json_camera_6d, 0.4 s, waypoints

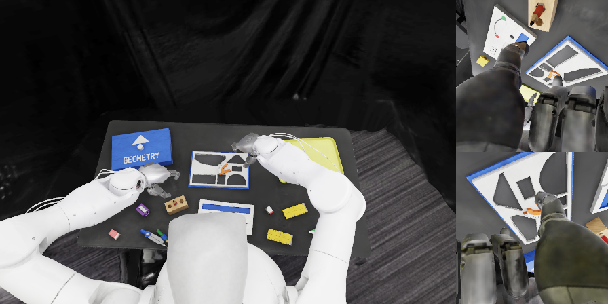R 64 24 1167, -6 45 89, 42 82 -38, 64, tips -53 -61 202, -52 -136 201, -22 -77 99, -3 -78 93, 16 -85 82. L -223 133 1044, 20 47 86, 28 -87 41, 59, tips -55 59 200, -56 128 199, -28 75 100, -8 77 94, 9 86 86. Camera 1154, 0 -43 -90
{"right": {"position": [0.064, 0.024, 1.167], "rotation": [0.904, -0.354, 0.241, 0.423, 0.821, -0.383], "gripper": 0.064, "thumb": [-0.053, -0.061, 0.202], "index": [-0.052, -0.136, 0.201], "middle": [-0.022, -0.077, 0.099], "ring": [-0.003, -0.078, 0.093], "little": [0.016, -0.085, 0.082]}, "left": {"position": [-0.223, 0.133, 1.044], "rotation": [-0.938, -0.160, 0.309, 0.283, -0.867, 0.411], "gripper": 0.059, "thumb": [-0.055, 0.059, 0.200], "index": [-0.056, 0.128, 0.199], "middle": [-0.028, 0.075, 0.100], "ring": [-0.008, 0.077, 0.094], "little": [0.009, 0.086, 0.086]}}

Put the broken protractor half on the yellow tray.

{"right": {"position": [-0.006, 0.041, 1.182], "rotation": [0.900, -0.320, 0.296, 0.419, 0.820, -0.390], "gripper": 0.067, "thumb": [-0.053, -0.061, 0.202], "index": [-0.052, -0.136, 0.201], "middle": [-0.022, -0.077, 0.099], "ring": [-0.003, -0.078, 0.093], "little": [0.016, -0.085, 0.082]}, "left": {"position": [-0.223, 0.133, 1.044], "rotation": [-0.938, -0.158, 0.309, 0.282, -0.868, 0.410], "gripper": 0.061, "thumb": [-0.055, 0.060, 0.200], "index": [-0.056, 0.128, 0.199], "middle": [-0.028, 0.075, 0.100], "ring": [-0.008, 0.077, 0.094], "little": [0.009, 0.086, 0.086]}}
